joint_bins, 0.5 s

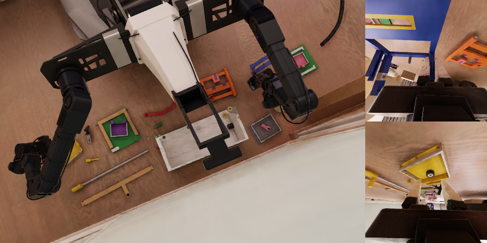R joints -52 158 -73 -14 71 43, 15 -571 58, 8 48 -87, -98 18 1, 44. L joints 0 111 -28 -32 7 -16, 98 351 112, -39 15 -91, 13 -97 -21, 10. Camera 328 -115 1494, -13 6 -99, 42 91 0

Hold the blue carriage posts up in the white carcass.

128 128 128 128 128 128 111 119 121 139 102 168 68 0
